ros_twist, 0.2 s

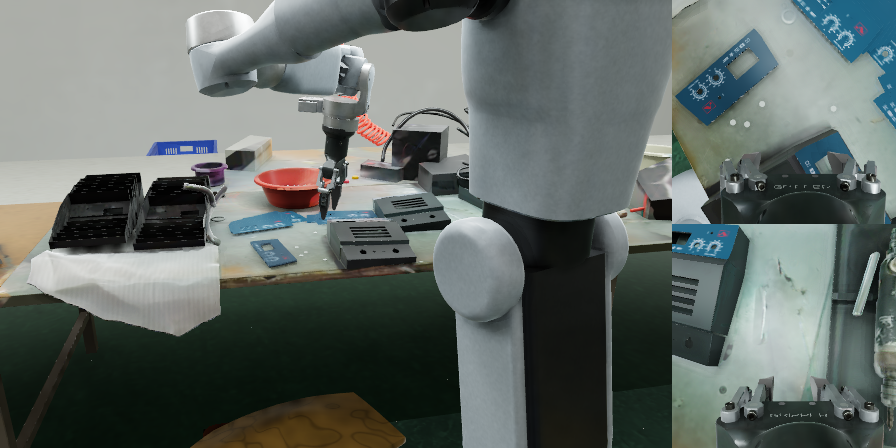R 425 -362 74, 25 19 -95, -5 -98 -21, 38. L 505 67 78, 9 9 -99, 68 -73 -1, 73. Camera -522 625 449, 82 -46 -32, -49 -87 0

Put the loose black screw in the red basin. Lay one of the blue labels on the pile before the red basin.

right_twist: {linear: {x: -0.041, y: 0.132, z: 0.005}, angular: {x: -0.14, y: -0.04, z: 0.09}}
right_gripper: {position: 0.031}
left_twist: {linear: {x: -0.007, y: 0.079, z: -0.002}, angular: {x: 0.02, y: -0.08, z: -0.52}}
left_gripper: {position: 0.074}
